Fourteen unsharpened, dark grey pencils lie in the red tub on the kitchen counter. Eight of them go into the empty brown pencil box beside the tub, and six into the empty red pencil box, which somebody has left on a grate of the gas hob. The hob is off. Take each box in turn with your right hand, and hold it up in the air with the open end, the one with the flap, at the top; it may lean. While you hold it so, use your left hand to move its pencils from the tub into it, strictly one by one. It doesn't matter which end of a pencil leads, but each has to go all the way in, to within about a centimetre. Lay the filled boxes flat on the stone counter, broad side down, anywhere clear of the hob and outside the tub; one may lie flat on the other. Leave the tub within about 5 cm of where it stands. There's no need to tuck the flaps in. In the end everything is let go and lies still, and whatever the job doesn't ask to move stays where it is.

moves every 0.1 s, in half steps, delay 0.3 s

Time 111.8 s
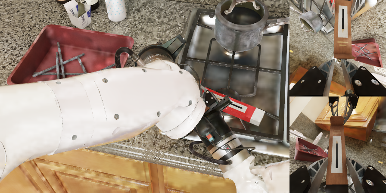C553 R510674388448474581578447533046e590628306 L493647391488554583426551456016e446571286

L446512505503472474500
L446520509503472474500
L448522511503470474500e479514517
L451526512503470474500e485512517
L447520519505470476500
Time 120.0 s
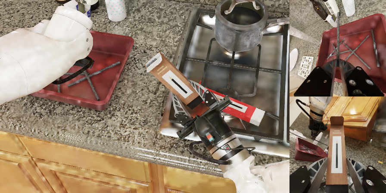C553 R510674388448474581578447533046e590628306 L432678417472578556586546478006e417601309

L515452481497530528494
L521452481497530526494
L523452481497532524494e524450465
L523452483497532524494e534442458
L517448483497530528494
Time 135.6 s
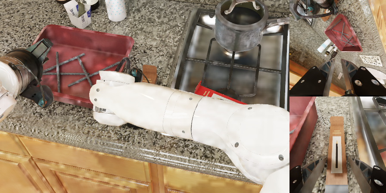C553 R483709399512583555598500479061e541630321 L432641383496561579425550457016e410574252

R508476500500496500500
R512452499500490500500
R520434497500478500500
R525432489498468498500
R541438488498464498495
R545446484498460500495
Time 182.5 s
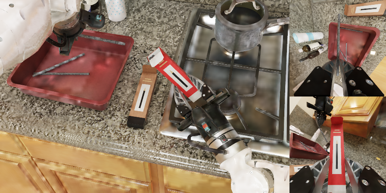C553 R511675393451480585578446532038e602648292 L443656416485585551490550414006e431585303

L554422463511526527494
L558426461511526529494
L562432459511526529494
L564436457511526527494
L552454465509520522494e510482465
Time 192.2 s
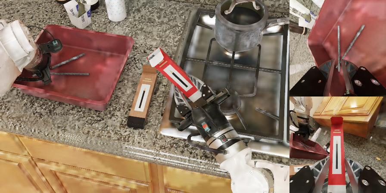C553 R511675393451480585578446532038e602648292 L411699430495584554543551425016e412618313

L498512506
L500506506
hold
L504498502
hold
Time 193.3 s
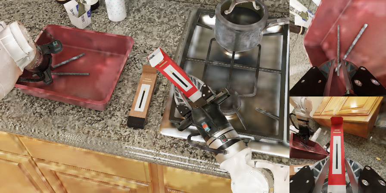C553 R511675393451480585578446532038e602648292 L412702432498585553545548425016e414621316

L489516513
L494506506
L496502502
L496500502500500498492
L496500500500500498492
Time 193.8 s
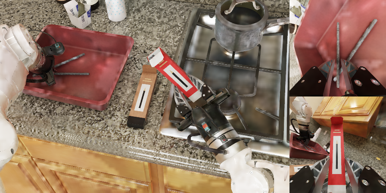C553 R511675393451480585578446532038e602648292 L412709437501585552545546424016e422632321

L496500500502498500489e496500498
L498498500500498500492
L500500500500500500494
L500500502500500500495
L498502498500500500495
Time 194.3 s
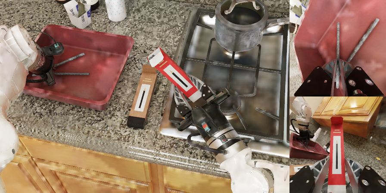C553 R511675393451480585578446532038e602648292 L411710437501585553546546424006e422632321

L502486498
L506472496
L516450491502504504494
L523438485502506508494
L541424476505514516494
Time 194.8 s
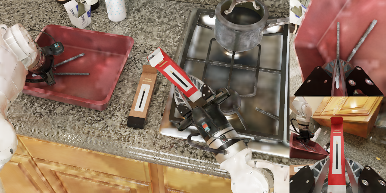C553 R511675393451480585578446532038e602648292 L412708437501585552546546424006e421630320

L553420471505522522494
L560420465505526524494
L558422463507526528494e474440461
L558424461507526528494e478448461
L570422461507526526494
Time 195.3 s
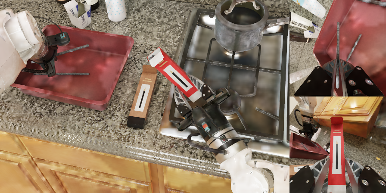C553 R511675393451480585578446532038e602648292 L418692433497583555534553422006e414615314

L568420461507526526494
L564426459507526528494
L564428459507526528494
L566428459507526528494
L564428459507526530494
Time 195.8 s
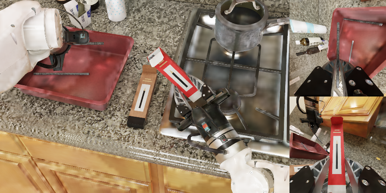C553 R511675393451480585578446532038e602648292 L433670423489576564499564423006e411599304

L564430459507526530494e513460469
L564430457507526528494e513464469
L570430459509526526494
L572428458509526528494
L570432457507526530494
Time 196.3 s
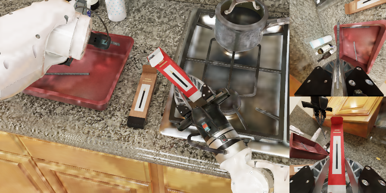C553 R511675393451480585578446532038e602648292 L449651413486568572466565432006e415587296

L570432459507526528494
L570436459509524528494
L555454469507518520494
L539476478503512512494e510490492
L523486487502506508494
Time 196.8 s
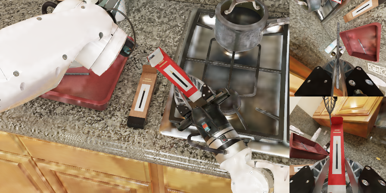C553 R511675393451480585578446532038e602648292 L466634403488559580437557448006e421578288

L521490489502506506494
L515492489502504506494
L512492491
L514494493500502504494
L514496493
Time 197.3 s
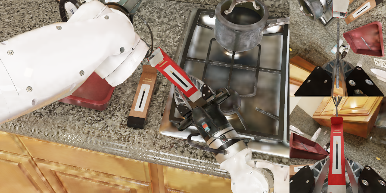C553 R511675393451480585578446532038e602648292 L474628399489556582427552455006e424575285

L514496493500502502494
L512496495
L508498498
L504498498
hold
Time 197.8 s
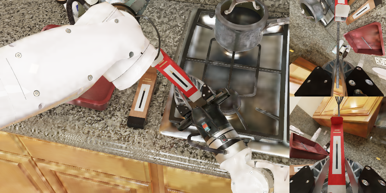C553 R511675393451480585578446532038e602648292 L478627397490555583425551457006e426574284

hold
L504504502
L508510502
L514522501
L520528499
L530548495
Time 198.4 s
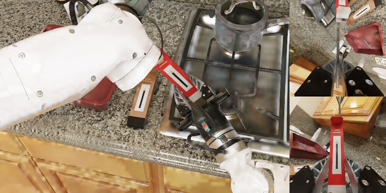C553 R511675393451480585578446532038e602648292 L479627397489555583425550457006e427573285

L536562490
L533568488
L527556489
L522546491
L518538491e503512520
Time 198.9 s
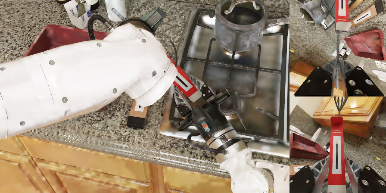C553 R511675393451480585578446532038e602648292 L485636396489555583426551457006e431574289

L514528493e501510516
L512522495
L510516498
L510516498
L510516498
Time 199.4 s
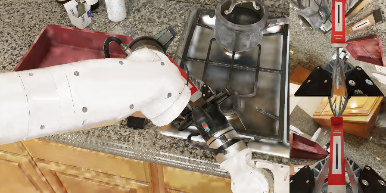C553 R511675393451480585578446532038e602648292 L489646395489555583425551457006e434577294

L510516496
L510516496
L510516498
L506510498
L502506498
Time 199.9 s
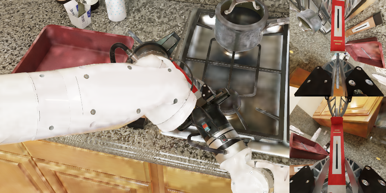C553 R511675393451480585578446532038e602648292 L491649394489555583425551457006e436578296

L502502500
hold
L502502500500502500514
L502500500500502500509
L500502500500502500506
hold
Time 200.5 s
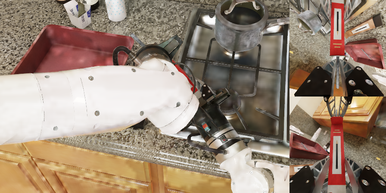C553 R511675393451480585578446532038e602648292 L492650394490555583425551457007e437578296

hold
hold
L486490495498504504500
L473478489496508508500
L462478494495516514500
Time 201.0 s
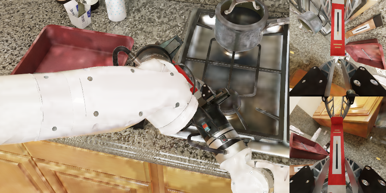C553 R511675393451480585578446532038e602648292 L492650394490555583425551458014e436578296

L458490498491522522500
L454508506489524525500
L457514512489524525500
L457522516489526525500
L461520520489526525500
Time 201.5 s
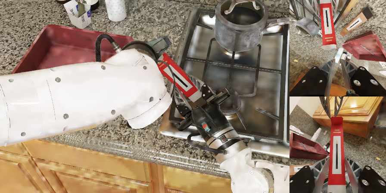C553 R511675393451480585578446532038e602648292 L485648393495559581414538467014e429576291

L463522522489524525500
L465522524489524525500
L465526524489526525500
L465526526489526525500e487516515
L465526524489524525500
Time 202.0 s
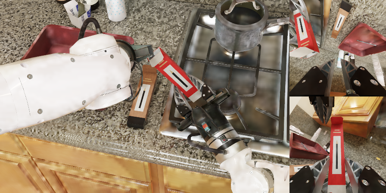C553 R511675393451480585578446532038e602648292 L476654397499566575402514487014e424577289

L469528524489524525500
L469528526489526525500
L469530526489526525500
L469528526489524525500
L471530525489526525500
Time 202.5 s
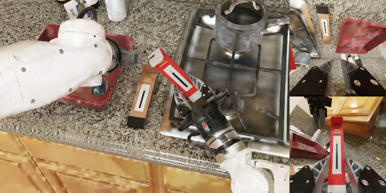C553 R511675393451480585578446532038e602648292 L469661402501574568401490512014e422580293

L471528525489526525500
L471530523489524525500
L473530525489524525500
L473532525489526525500
L473532525489526525500
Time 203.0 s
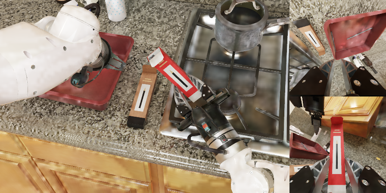C553 R511675393451480585578446532038e602648292 L461669408499580560412471538014e424584299

L473532525489526525500
L473530525489526525500
L473530525489524525500e547516528
L475530527489524525500e551518528
L471530527491526526500
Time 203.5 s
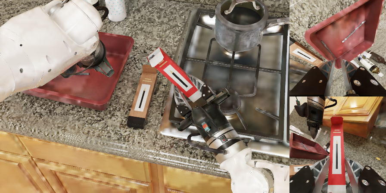C553 R511675393451480585578446532038e602648292 L456677413495585553431459559014e429589306

L469532528491526526500
L475532523489526527500
L477532525489526525500
L475532527489526525500
L475534525489526527500
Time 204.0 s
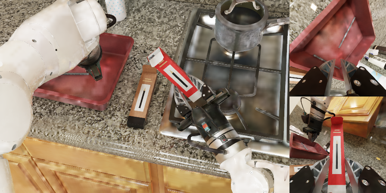C553 R511675393451480585578446532038e602648292 L449687419486588545461453579014e441596314

L481532523491526524500
L489518517495516514500
L491514512496512510500
L493514512498512510500
L494520510496510510500
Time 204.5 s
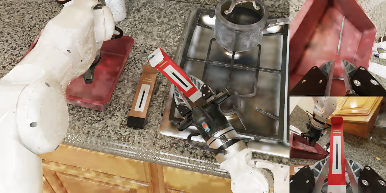C553 R511675393451480585578446532038e602648292 L443696424477588541490456589014e449607320

L494516508496508508500
L498508508498506506500
L496506506
L500508506500504502500
L498512506500504502500
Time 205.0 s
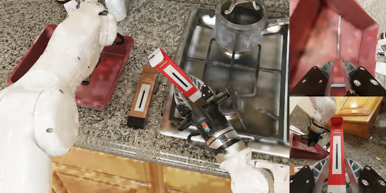C553 R511675393451480585578446532038e602648292 L441700426473588540501459591014e451613322

L498510508500504502500
L498504506
hold
hold
hold
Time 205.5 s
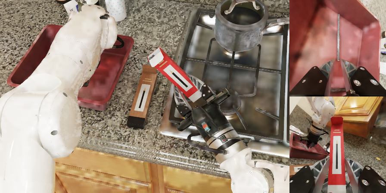C553 R511675393451480585578446532038e602648292 L440703427473587540504459591014e452616323

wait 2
L502510508500500504500
L503522512500498506500
L502522508
L494514506
L492512508
L494518506
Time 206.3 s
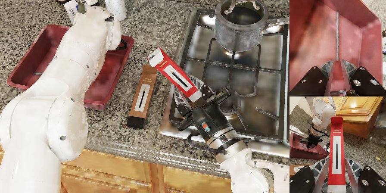C553 R511675393451480585578446532038e602648292 L441704428471587540505459591014e453620324

L494516506498500502500
L496510506
L498512506
L496512506
L496512504
